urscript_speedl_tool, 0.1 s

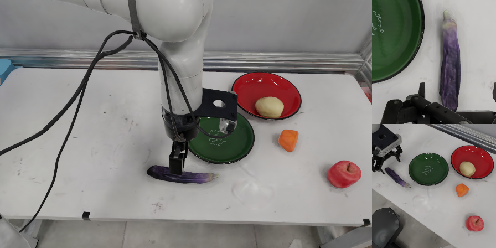R -4 519 312, 1 100 0, -18 0 -98, 87. Camera 637, 1 78 63, 100 -1 0

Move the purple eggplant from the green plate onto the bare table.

halt
